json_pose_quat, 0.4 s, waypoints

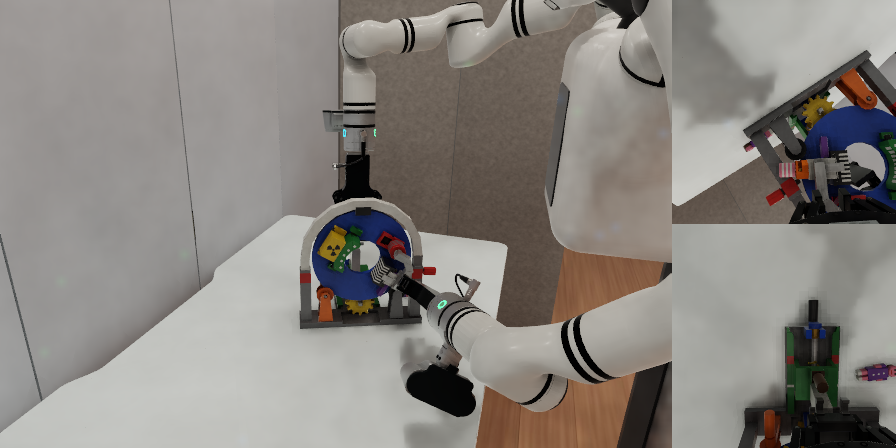R 391 -110 151, -4 14 -99, -92 -40 -2, 34. L 253 26 121, 51 -84 -21, 78 35 51, 20. Camera 117 763 515, 32 -88 -37, -94 -34 0
{"right": {"position": [0.391, -0.110, 0.151], "rotation": [0.047, -0.835, 0.546, 0.058], "gripper": 0.034}, "left": {"position": [0.253, 0.026, 0.121], "rotation": [0.612, 0.552, 0.547, -0.148], "gripper": 0.020}}

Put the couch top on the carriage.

{"right": {"position": [0.386, -0.095, 0.146], "rotation": [0.062, -0.834, 0.543, 0.077], "gripper": 0.000}, "left": {"rotation": [0.612, 0.552, 0.547, -0.147], "gripper": 0.019}}
